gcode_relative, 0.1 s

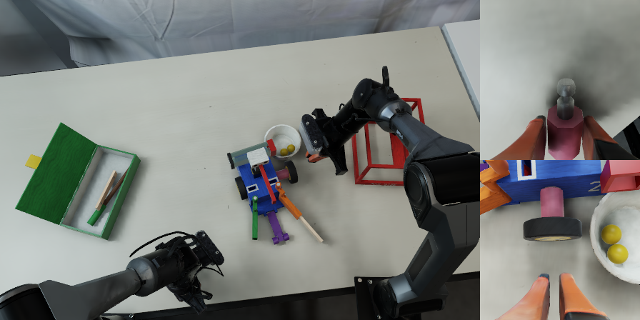R 326 -186 80, -11 43 -90, 99 11 -7, 0. L 86 148 22, -8 17 -98, -86 -52 -2, 22. Camera 9 -5 867, 39 -1 -92, -12 -99 -4

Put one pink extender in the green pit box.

T2 G91 G1 X-0.2 Y0.0 Z2.5 A0.0 B0.0 C0.0 S0.0
